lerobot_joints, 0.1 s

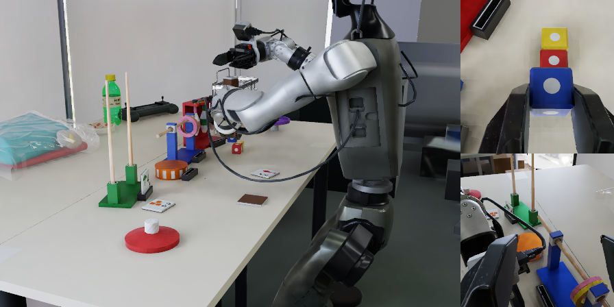R joints -46 -50 -4 16 33 31 75, 356 -135 236, 37 92 -15, 93 -37 3, 53. L joints -64 23 -57 18 -40 33 -29, 321 -100 55, 16 -79 -60, -98 -19 -1, 24. Camera -159 1178 400, 34 -90 -27, -93 -35 0
{"right_j1.pos": -46.4, "right_j2.pos": -50.0, "right_j3.pos": -4.3, "right_j4.pos": 15.7, "right_j5.pos": 33.2, "right_j6.pos": 31.3, "right_j7.pos": 75.4, "right_grip.pos": 63, "left_j1.pos": -64.1, "left_j2.pos": 22.8, "left_j3.pos": -56.9, "left_j4.pos": 17.6, "left_j5.pos": -40.2, "left_j6.pos": 33.1, "left_j7.pos": -29.0, "left_grip.pos": 28}

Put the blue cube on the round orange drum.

{"right_j1.pos": -46.5, "right_j2.pos": -50.1, "right_j3.pos": -4.2, "right_j4.pos": 16.0, "right_j5.pos": 33.0, "right_j6.pos": 31.2, "right_j7.pos": 75.4, "right_grip.pos": 63, "left_j1.pos": -62.8, "left_j2.pos": 27.9, "left_j3.pos": -53.3, "left_j4.pos": 12.2, "left_j5.pos": -43.5, "left_j6.pos": 37.1, "left_j7.pos": -26.0, "left_grip.pos": 15}
